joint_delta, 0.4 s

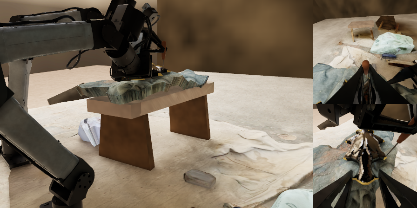R joints 8 54 60 -37 -25 -21, 283 -126 305, 71 52 -47, 63 -77 10, 57. L joints -38 101 109 -31 26 13, 363 -136 381, 39 -84 -37, -91 -41 -4, 13. Camera -189 -745 415, 64 73 -24, 75 -66 0

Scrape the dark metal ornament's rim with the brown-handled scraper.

R509495495506514509459 L515466463496488490487
